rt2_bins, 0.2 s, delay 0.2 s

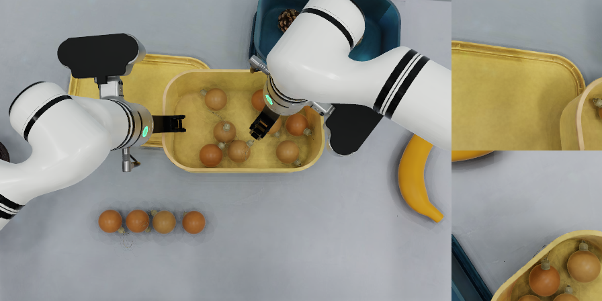R 407 -84 113, 11 1 -99, -77 63 -8, 44. L 403 71 89, 30 -25 -92, -3 -97 25, 4. Camera 154 15 857, 26 -4 -96, -1 -100 4

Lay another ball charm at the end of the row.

0 129 128 119 128 128 128 87 128 128 128 128 128 128 255
